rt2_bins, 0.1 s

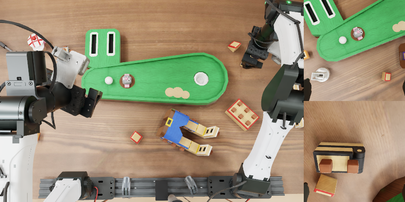R 445 -320 73, -2 7 -100, -92 39 4, 97. L 251 202 289, 46 -30 -84, -43 -90 8, 98. Camera 32 22 907, 28 1 -96, -1 -100 -1

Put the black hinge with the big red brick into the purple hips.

0 129 127 126 128 127 127 2 128 128 128 128 128 128 2
